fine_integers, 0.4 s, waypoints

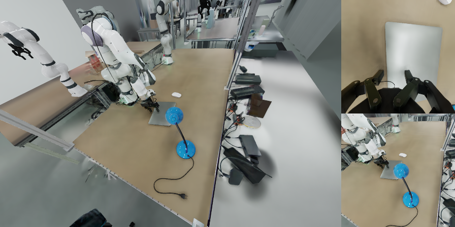R 374 -83 20, 21 5 -98, 95 22 22, 63. Camera 881 -598 745, -36 56 -75, 90 41 -12
37397,-8270,2034,18636,23421,2626,6280

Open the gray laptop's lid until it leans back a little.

37461,-8220,1562,18608,23422,2662,6276
